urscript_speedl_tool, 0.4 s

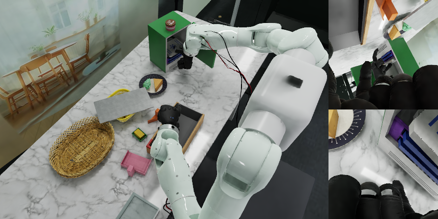R 50 1004 1023, -68 44 59, -30 -89 33, 91, tips -41 -83 201, -26 -202 194, -9 -130 105, 7 -131 92, 23 -123 99. L 35 957 625, 11 90 42, -12 -41 91, 58, tips -43 109 208, -43 184 193, -21 130 100, -12 126 86, 11 123 92. Camera 1079, 0 82 57, 100 0 0

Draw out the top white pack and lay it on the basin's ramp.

speedl(in_tool([0.004, -0.017, -0.031, 0.00, 0.00, 0.00]), a=5) # right
rq_move(5) # right
set_thumb([0.000, 0.000, 0.000]) # right
set_index([0.000, 0.000, 0.000]) # right
set_middle([0.000, 0.000, 0.000]) # right
set_ring([0.000, 0.000, 0.000]) # right
set_little([0.000, 0.000, 0.000]) # right
speedl(in_tool([0.000, 0.000, 0.000, 0.00, 0.00, 0.00]), a=5) # left
rq_move(95) # left
set_thumb([0.000, 0.000, 0.000]) # left
set_index([0.000, 0.000, 0.000]) # left
set_middle([0.000, 0.000, 0.000]) # left
set_ring([0.000, 0.000, 0.000]) # left
set_little([0.000, 0.000, 0.000]) # left
